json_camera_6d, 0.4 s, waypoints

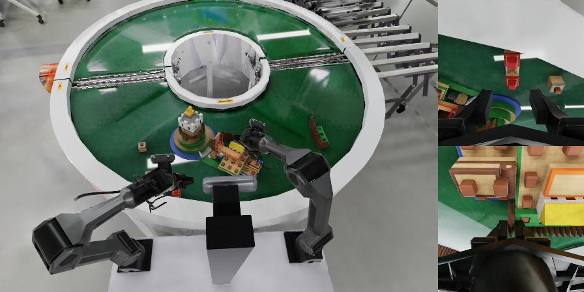R 154 7 1044, 22 18 96, -87 -41 27, 9. L -168 134 873, -2 18 98, -100 8 -4, 51. Camera 920, 1 -57 -82
{"right": {"position": [0.154, 0.007, 1.044], "rotation": [-0.438, 0.897, -0.065, -0.872, -0.406, 0.273], "gripper": 0.009}, "left": {"position": [-0.168, 0.134, 0.873], "rotation": [0.084, 0.980, -0.181, -0.996, 0.079, -0.036], "gripper": 0.051}}

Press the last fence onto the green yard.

{"right": {"position": [0.153, 0.005, 1.040], "rotation": [-0.435, 0.898, -0.064, -0.874, -0.404, 0.271], "gripper": 0.032}, "left": {"position": [-0.168, 0.134, 0.873], "rotation": [0.084, 0.980, -0.181, -0.996, 0.079, -0.035], "gripper": 0.051}}
